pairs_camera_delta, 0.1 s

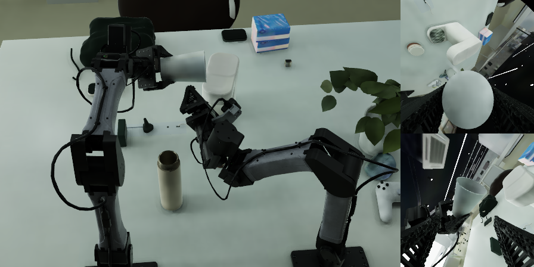R -7 -93 1167, -23 -84 50, 42 38 83, 94. L -83 -176 1223, 68 -6 73, -5 -100 -4, 68. Camera 1123, 0 -67 -75

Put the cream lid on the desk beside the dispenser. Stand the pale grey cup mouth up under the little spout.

R: position x=+16 y=-13 z=+15 rotation rx=-0.5 ry=-6.5 rz=+9.4 grip=+1 | L: position x=+32 y=+12 z=+17 rotation rx=-14.1 ry=+6.6 rz=-5.3 grip=-7
